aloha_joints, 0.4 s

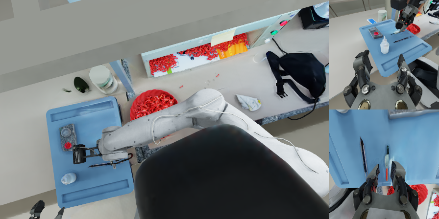R joints -17 -103 -4 -74 -23 15 62, 288 257 155, 9 41 -91, 97 -26 -2, 32. L joints 65 9 17 -83 43 -11 88, 158 489 217, 75 -61 -26, -63 -78 0, 74. Camera 192 16 1040, 17 -7 -98, -39 -92 0
[1.129, 0.162, 0.302, -1.457, 0.750, -0.197, 1.530, 0.62, -0.299, -1.804, -0.071, -1.288, -0.401, 0.265, 1.086, 0.26]

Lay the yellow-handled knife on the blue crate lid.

[1.129, 0.162, 0.302, -1.457, 0.750, -0.197, 1.530, 0.62, -0.397, -1.357, 0.101, -1.719, -0.246, 0.348, 1.025, 0.26]
